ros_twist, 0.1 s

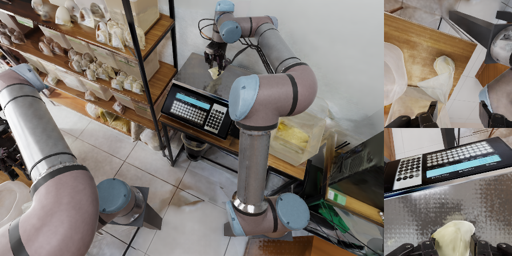R 658 -35 253, -19 1 -98, 54 84 -10, 45. L 22 583 373, -50 -21 -84, 4 -97 22, 60. Camera -121 35 1058, 48 2 -88, 8 -100 2

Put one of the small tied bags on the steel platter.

right_twist: {linear: {x: -0.013, y: 0.054, z: -0.007}, angular: {x: 0.00, y: 0.00, z: 0.00}}
right_gripper: {position: 0.006}
left_twist: {linear: {x: 0.000, y: 0.000, z: 0.000}, angular: {x: 0.00, y: 0.00, z: 0.00}}
left_gripper: {position: 0.060}
